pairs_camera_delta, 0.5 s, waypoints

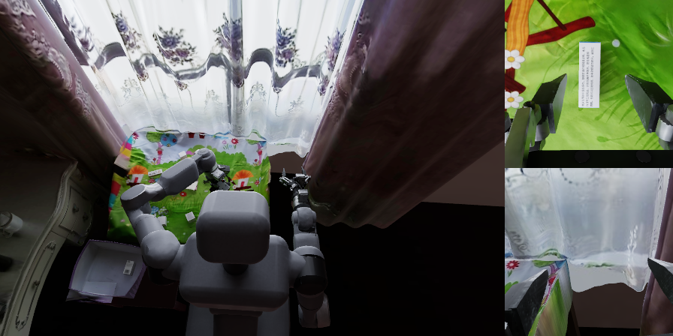R 199 1 1426, -7 -71 70, 100 -6 4, 88. L -150 158 1534, 23 67 71, -67 64 -38, 54. Camera 1621, 2 -50 -87

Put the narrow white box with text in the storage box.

L: position x=+4 y=+2 z=+8 rotation rx=-0.1 ry=-0.3 rz=-0.2
